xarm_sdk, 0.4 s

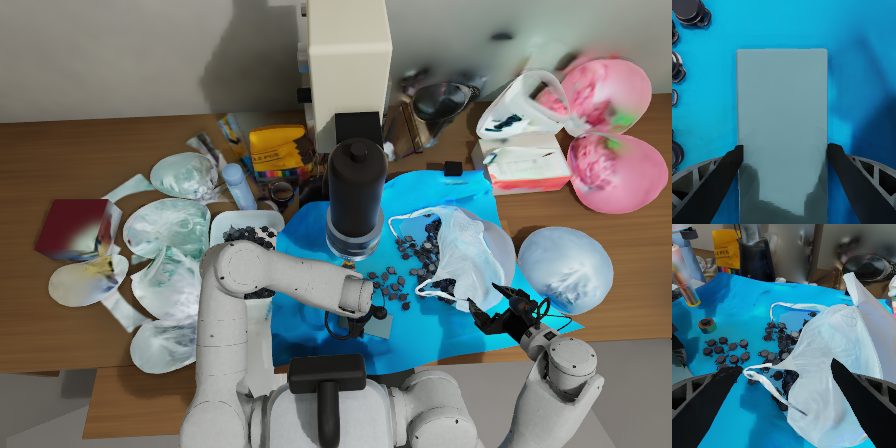R 262 -399 225, 76 32 -57, 39 -92 -1, 82. L 253 -107 14, -5 -17 -98, -96 29 0, 74. Camera 22 -23 1155, 44 -1 -90, -5 -100 -1
right.set_servo_cartesian([261.6, -399.3, 224.6, -179.4, -55.4, 22.2])
right.set_gripper_position(850)
left.set_servo_cartesian([252.9, -106.8, 14.1, 179.9, -10.2, -106.7])
left.set_gripper_position(768)

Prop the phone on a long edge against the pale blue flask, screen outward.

right.set_servo_cartesian([265.5, -333.7, 210.8, -191.5, -60.5, 46.2])
right.set_gripper_position(390)
left.set_servo_cartesian([255.8, -62.2, 52.0, 179.8, -17.8, -101.0])
left.set_gripper_position(341)
